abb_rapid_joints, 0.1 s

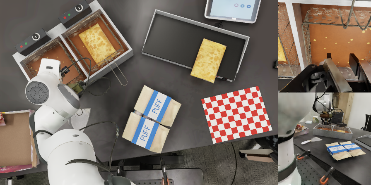R joints 23 37 9 -100 -16 162 6, 653 409 167, 37 23 -90, -60 80 -4, 37. Camera 451 -1 1072, 13 5 -99, 1 -100 -5
MoveAbsJ [23.1,36.9,8.8,-100.1,-16.4,161.7,5.9], vmax, fine, tool0;
g_MoveTo 36.9;

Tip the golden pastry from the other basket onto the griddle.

MoveAbsJ [19.1,36.9,10.4,-99.4,-14.8,160.3,2.3], vmax, fine, tool0;
g_MoveTo 36.4;
